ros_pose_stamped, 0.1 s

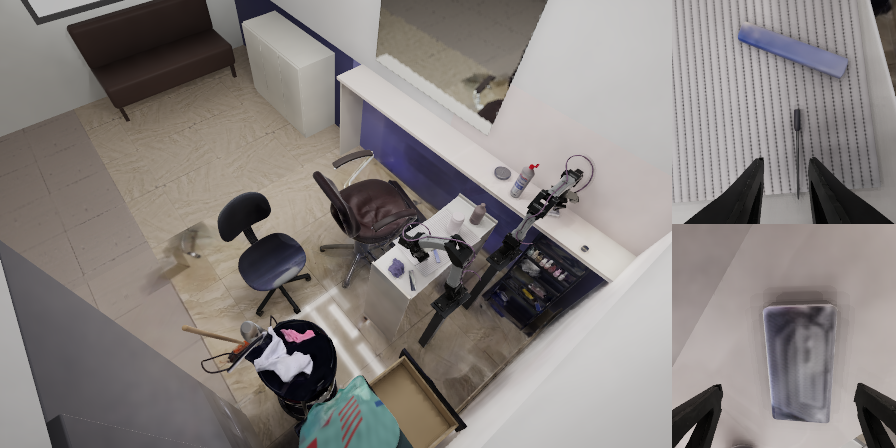R 5 -567 502, -2 -18 -98, -63 77 -12, 89. L 262 191 343, -3 -48 -88, -99 16 -5, 29. Camera -263 1209 2139, 45 -35 -82, -61 -79 0
right_pose: {position: {x: 0.0053, y: -0.5675, z: 0.5023}, orientation: {x: 0.333, y: -0.939, z: 0.080, w: 0.039}}
right_gripper: {position: 0.0886}
left_pose: {position: {x: 0.2622, y: 0.1911, z: 0.3433}, orientation: {x: 0.622, y: -0.743, z: 0.179, w: 0.170}}
left_gripper: {position: 0.0290}

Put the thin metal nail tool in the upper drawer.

right_pose: {position: {x: 0.0101, y: -0.5603, z: 0.5042}, orientation: {x: 0.325, y: -0.943, z: 0.073, w: 0.018}}
right_gripper: {position: 0.0896}
left_pose: {position: {x: 0.2525, y: 0.1931, z: 0.3461}, orientation: {x: 0.620, y: -0.746, z: 0.158, w: 0.182}}
left_gripper: {position: 0.0284}
